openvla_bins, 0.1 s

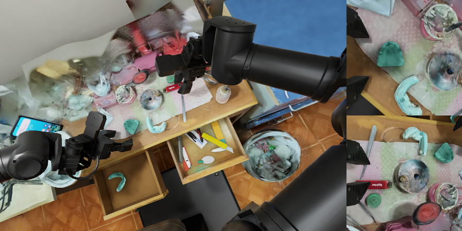R 25 -111 725, -21 29 93, -32 -92 22, 32. L -200 88 755, 25 -6 97, 90 39 -21, 70. Camera 769, -16 -17 -97

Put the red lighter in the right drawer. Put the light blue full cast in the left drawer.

127 125 128 128 128 128 79 129 125 128 128 128 128 167
